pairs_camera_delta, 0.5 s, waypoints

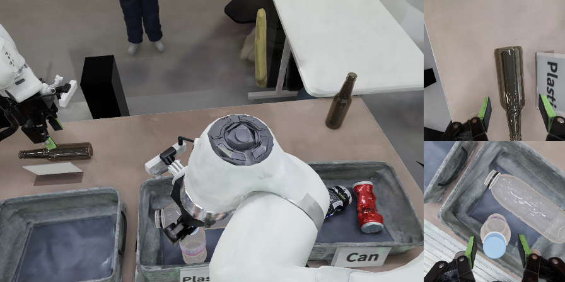R -39 164 636, -21 48 85, 71 -53 47, 63. L -425 -10 882, 18 70 69, 8 69 -72, 68. Camera 748, 0 -66 -75

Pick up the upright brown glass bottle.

R: position x=+5 y=-25 z=-29 rotation rx=+0.0 ry=+0.1 rz=+0.0 grip=+1 | L: position x=+1 y=+26 z=+30 rotation rx=+0.0 ry=+0.2 rz=-0.1 grip=-1
